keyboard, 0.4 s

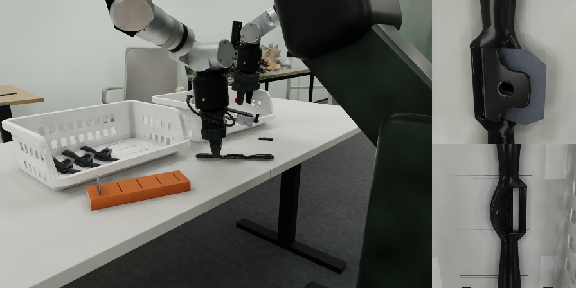R 106 219 1237, -8 99 7, 68 0 73, 37. L 0 278 851, 10 99 0, -5 1 -100, 52. Camera 307, 0 30 95, 100 0 0

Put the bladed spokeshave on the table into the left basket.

L> d1 f5 x1
